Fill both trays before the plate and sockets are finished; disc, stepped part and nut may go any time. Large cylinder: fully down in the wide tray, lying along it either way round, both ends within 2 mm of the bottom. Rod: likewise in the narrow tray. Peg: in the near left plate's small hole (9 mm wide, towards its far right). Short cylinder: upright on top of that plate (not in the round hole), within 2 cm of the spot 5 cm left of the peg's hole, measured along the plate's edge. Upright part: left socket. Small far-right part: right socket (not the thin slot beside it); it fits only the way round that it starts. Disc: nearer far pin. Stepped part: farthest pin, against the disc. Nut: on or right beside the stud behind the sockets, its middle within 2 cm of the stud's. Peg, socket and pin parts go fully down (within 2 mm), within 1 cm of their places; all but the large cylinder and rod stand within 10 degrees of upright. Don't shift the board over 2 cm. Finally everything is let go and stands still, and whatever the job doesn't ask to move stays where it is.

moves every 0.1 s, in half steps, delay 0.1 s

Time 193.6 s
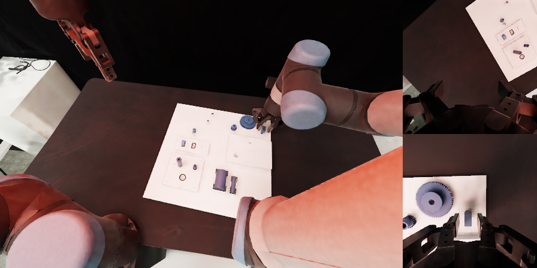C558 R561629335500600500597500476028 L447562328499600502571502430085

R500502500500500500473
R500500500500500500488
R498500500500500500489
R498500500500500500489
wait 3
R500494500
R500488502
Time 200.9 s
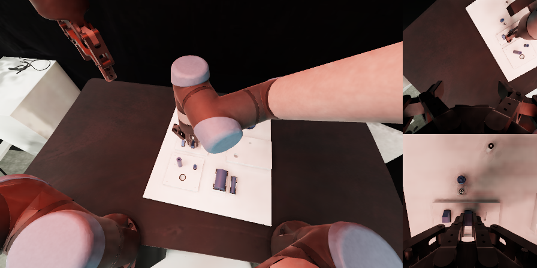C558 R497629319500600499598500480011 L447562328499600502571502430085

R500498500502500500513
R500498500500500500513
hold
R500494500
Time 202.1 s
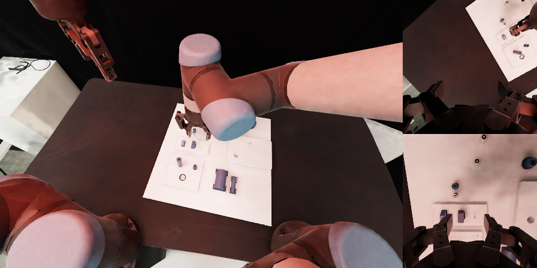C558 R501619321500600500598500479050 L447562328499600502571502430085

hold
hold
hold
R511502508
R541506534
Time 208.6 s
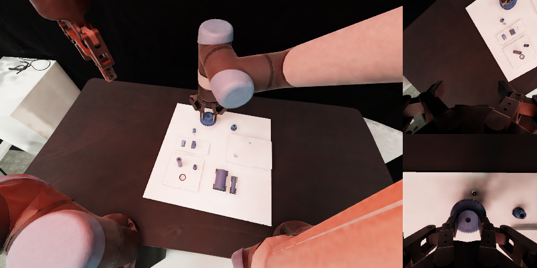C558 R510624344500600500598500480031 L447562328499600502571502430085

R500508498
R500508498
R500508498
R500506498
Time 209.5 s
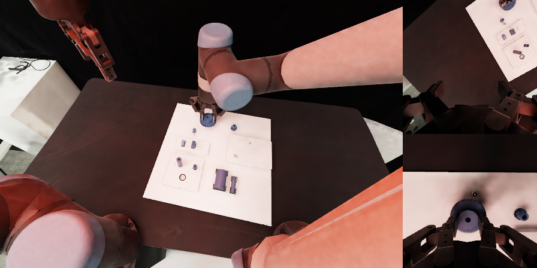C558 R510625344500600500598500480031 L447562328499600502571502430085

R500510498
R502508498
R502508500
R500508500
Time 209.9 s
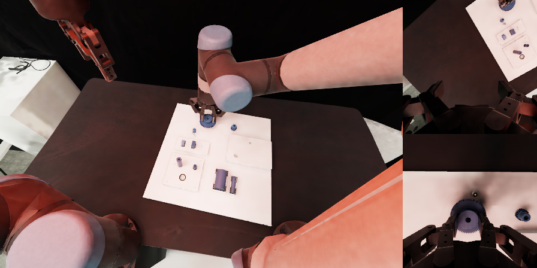C558 R510626344500600500598500480031 L447562328499600502571502430085

R500508500
R502506500
R502506500
R502508500
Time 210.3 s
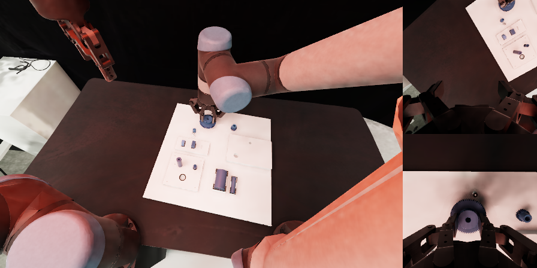C558 R510627344500600500598500480031 L447562328499600502571502430085

R500508500
R500508498
R502508500
R502506500
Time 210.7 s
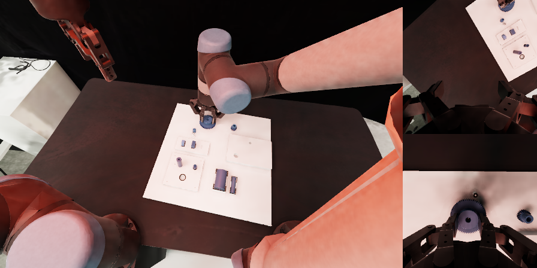C558 R510628344500600500598500480031 L447562328499600502571502430085

R502506500
R500504500
R500504500
hold
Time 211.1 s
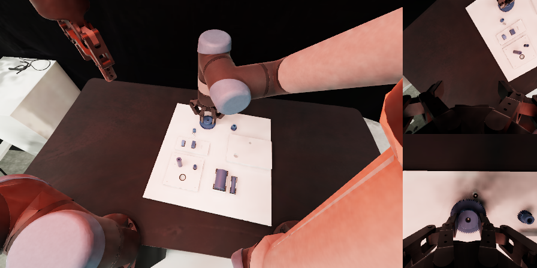C558 R510629344500600500598500480031 L447562328499600502571502430085

hold
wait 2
R502500500500500500514
R502500500500500500513
R502500498500500500513
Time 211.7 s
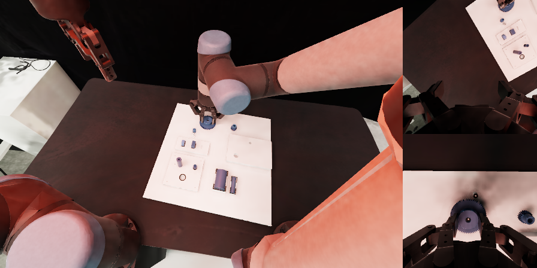C558 R510629344500600500598500480035 L447562328499600502571502430085

R500500498500502500507
R500496498
R500492500
R500488500
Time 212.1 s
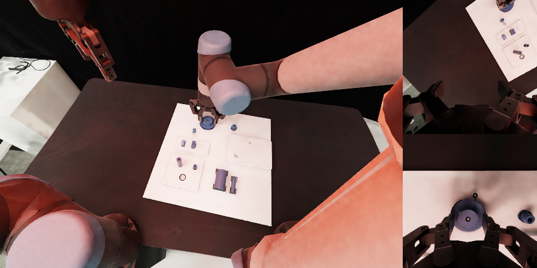C558 R510629344500600500598500479045 L447562328499600502571502430085

R500484500
R521462497500500500493
R540442492502500500493
R535452493502500500494
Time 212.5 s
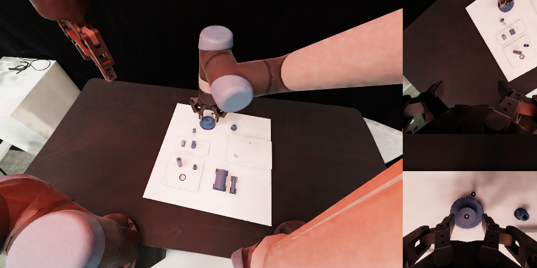C558 R513623343500600500598500479038 L447562328499600502571502430085

R515478496
hold
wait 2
R544508492
R621526478
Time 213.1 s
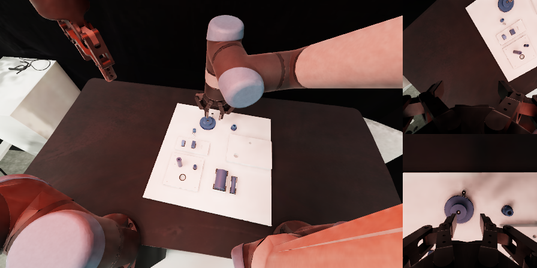C558 R516621343500600500598500479038 L447562328499600502571502430085

R648532468
R595520476
R527504492
hold
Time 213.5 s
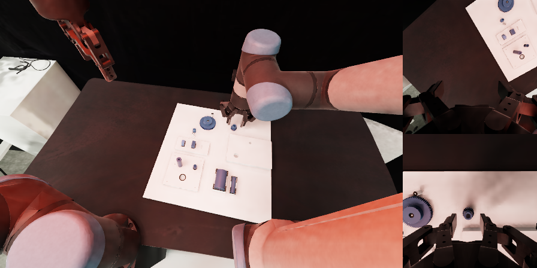C558 R535625338500600500598500479038 L447562328499600502571502430085

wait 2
R500504500500500500496
R500508500
R500510500
R500510498
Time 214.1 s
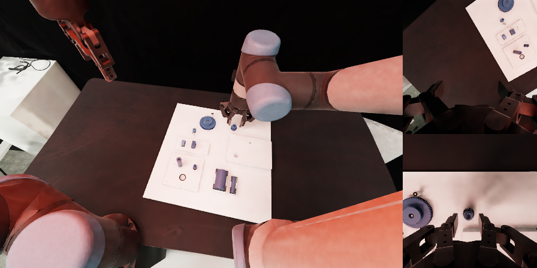C558 R535626339500600500598500479034 L447562328499600502571502430085

R500508498
R500510498
R500510498
R500510498
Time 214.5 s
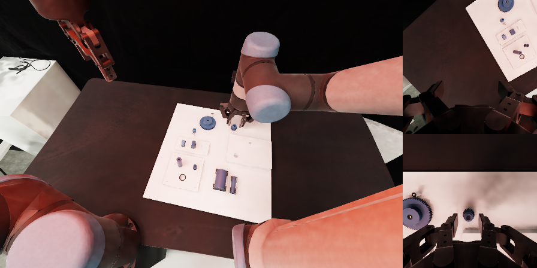C558 R535627339500600500598500479034 L447562328499600502571502430085

R500508498
R500508498
R500510498
R500508498
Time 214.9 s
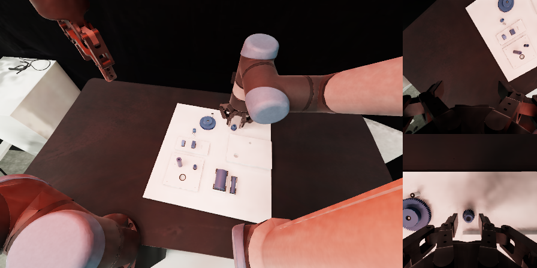C558 R535628339500600500598500479034 L447562328499600502571502430085

R500508498
R501506496
R501508496
R500508498
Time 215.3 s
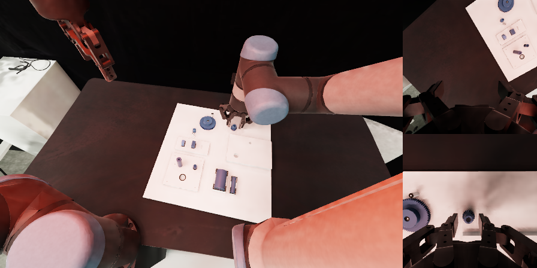C558 R535629339500600500598500479034 L447562328499600502571502430085

R500508498
R500506498498500500466
R500504498498500500466
R500502498500500500469
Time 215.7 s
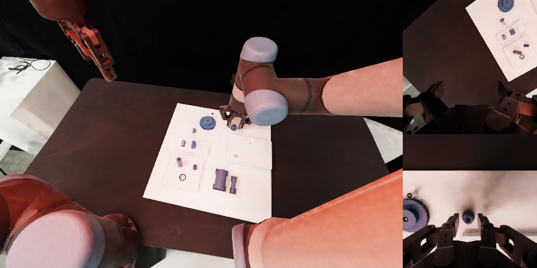C558 R535629339500600500598500479023 L447562328499600502571502430085

R500500498500500500485
R500500498500500500486
R500502500498500500486
R500502500500500500486
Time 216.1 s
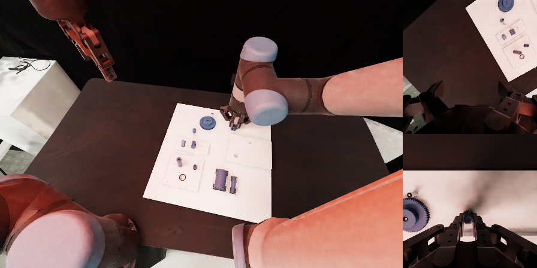C558 R535629338500600500598500479014 L447562328499600502571502430085

hold
hold
hold
R500494500
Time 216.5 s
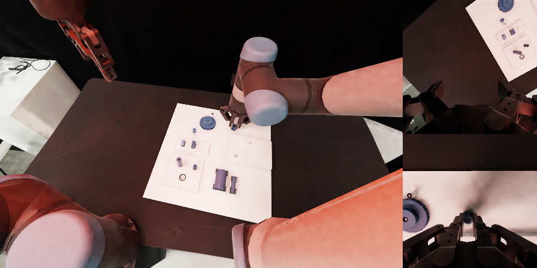C558 R535629339500600500598500479014 L447562328499600502571502430085

R500486500
R500478502
R500476502
R482458513
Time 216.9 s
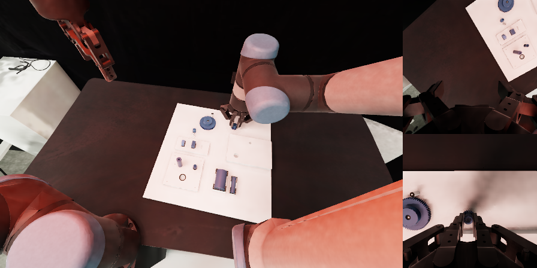C558 R535627339500600500598500479014 L447562328499600502571502430085

R466442525
R470454522
R488480510
hold
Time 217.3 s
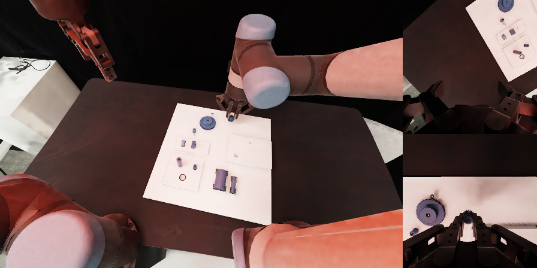C558 R531619342500600500598500479014 L447562328499600502571502430085

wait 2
R470502528500498500490
R408514571500496500490
R380522585
R419518553
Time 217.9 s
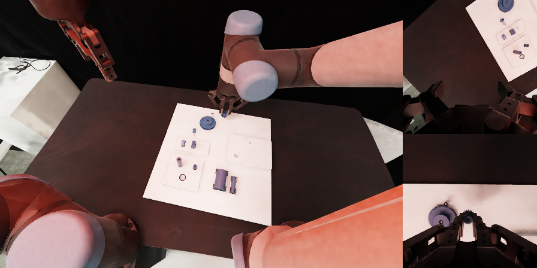C558 R521621349500600500598500480014 L447562328499600502571502430085

R474508514
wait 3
R500506498
R501512496
R501514496
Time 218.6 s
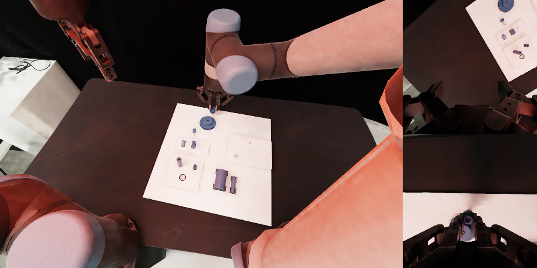C558 R515623353500600500598500480014 L447562328499600502571502430085

R500514498
R500510498
R500508498
R500506498
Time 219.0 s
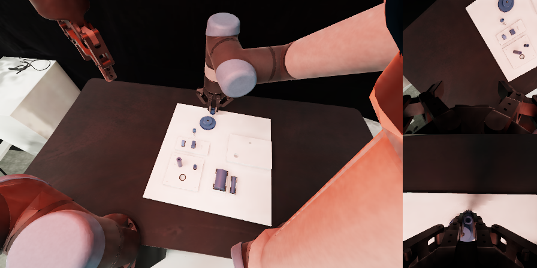C558 R515624353500600500598500480014 L447562328499600502571502430085

R500506500
R500506498
R500506498
R500506498
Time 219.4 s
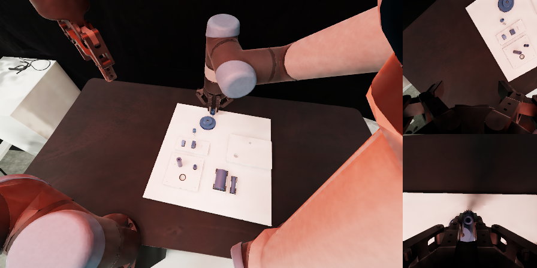C558 R515625353500600500598500480014 L447562328499600502571502430085

R500506500
R500508498
R500510498
R500510498
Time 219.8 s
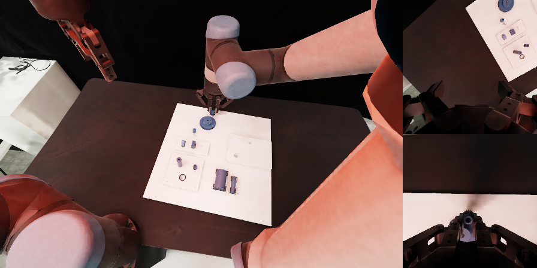C558 R515625353500600500598500480014 L447562328499600502571502430085

R500508500
R500508498
R500506498
R500506498
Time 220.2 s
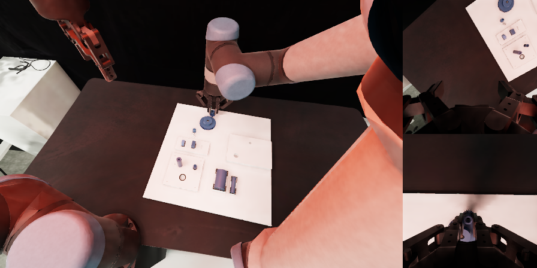C558 R515626353500600500598500480014 L447562328499600502571502430085

R500506500
R500508500
R500508500
R500508498
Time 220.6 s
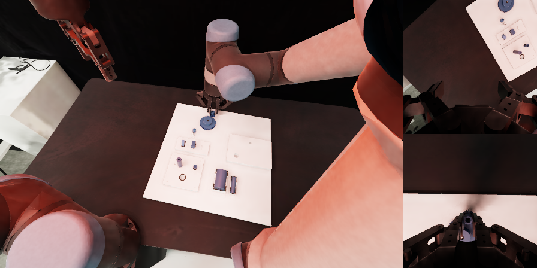C558 R515627353500600500598500480014 L447562328499600502571502430085

R500506498
R500506498
R500506500
R500508500
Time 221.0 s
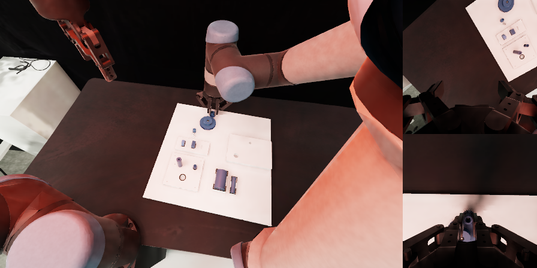C558 R515628353500600500598500480014 L447562328499600502571502430085

R500508500
R500506498
R500504498
hold
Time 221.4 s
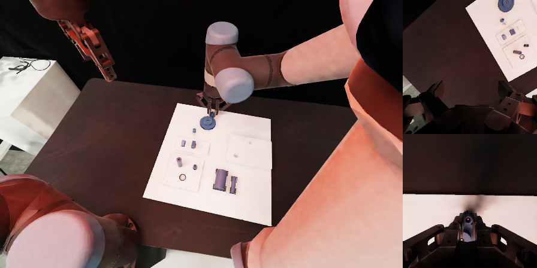C558 R515629353500600500598500481014 L447562328499600502571502430085

hold
hold
R500502500500500500514
R500502500500500500513
R500500500500500500513
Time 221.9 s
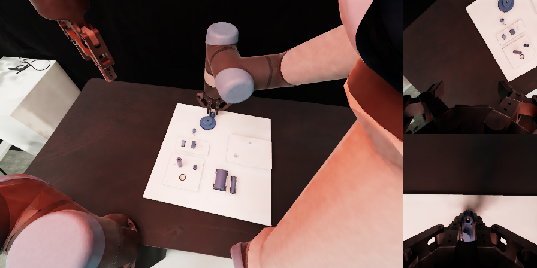C558 R515629353500600500598500481018 L447562328499600502571502430085

R500500498500500500505
R500496498
R500492500
R500486500
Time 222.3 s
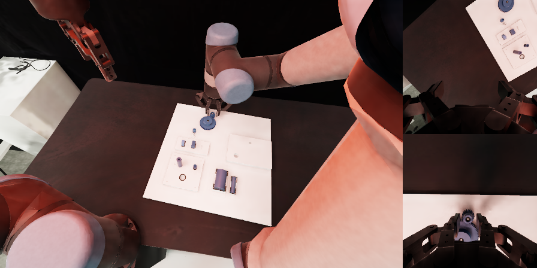C558 R515629353500600500598500481027 L447562328499600502571502430085

R500482502
R500460502500500500540
R500442502500500500540
R500426502500500500540
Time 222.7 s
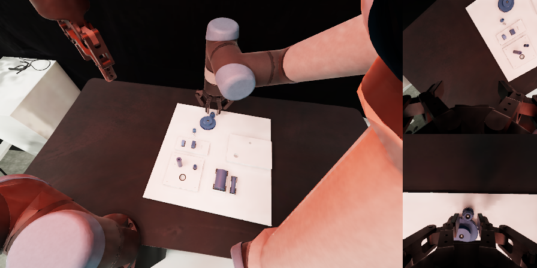C558 R515625353500600500598500481036 L447562328499600502571502430085

R500426502500500500540
R500430502502500500531
R500436502502500500519
R500460502502500500507
